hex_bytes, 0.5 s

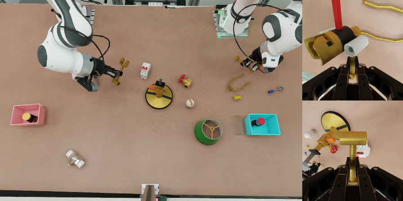R -156 810 434, 59 78 21, -70 36 62, 13. L 532 959 578, -19 96 19, -71 0 -70, 13. Camera 1027, 0 94 34, 100 0 0

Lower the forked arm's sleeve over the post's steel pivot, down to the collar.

56C48C8FCB76556344FFF800800800800800800FEE
